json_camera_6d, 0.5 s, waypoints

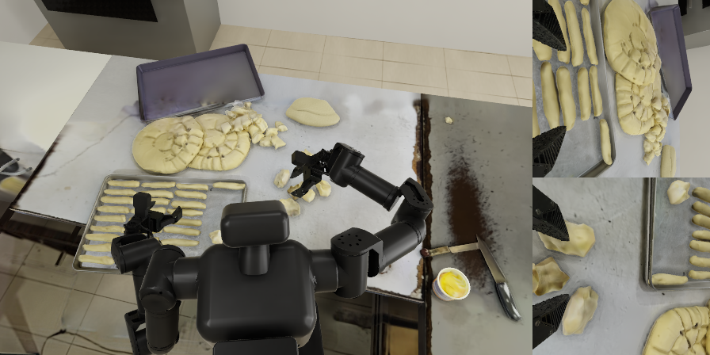R 105 38 1350, -53 41 74, 4 -86 51, 73. L -374 98 1241, 18 -37 91, 98 18 -12, 95. Camera 1274, -3 -51 -86
{"right": {"position": [0.105, 0.038, 1.350], "rotation": [-0.849, -0.295, -0.439, 0.037, -0.862, 0.506], "gripper": 0.073}, "left": {"position": [-0.374, 0.098, 1.241], "rotation": [0.117, -0.911, -0.395, 0.976, 0.179, -0.124], "gripper": 0.095}}

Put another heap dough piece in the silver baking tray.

{"right": {"position": [0.215, 0.048, 1.348], "rotation": [-0.949, -0.189, -0.254, 0.033, -0.858, 0.513], "gripper": 0.073}, "left": {"position": [-0.374, 0.098, 1.241], "rotation": [0.117, -0.911, -0.395, 0.976, 0.179, -0.124], "gripper": 0.095}}
